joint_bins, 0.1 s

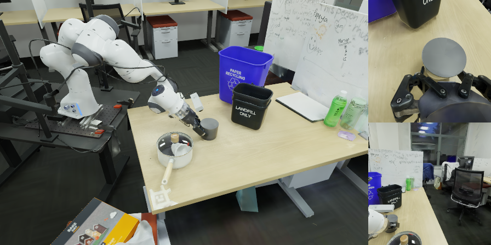R joints -42 55 35 -120 -2 201 132, 691 -42 34, 64 20 -74, 34 -94 3, 87. Camera 769 -1012 815, -15 78 -60, 98 19 0

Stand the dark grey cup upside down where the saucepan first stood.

128 128 128 128 127 128 129 220
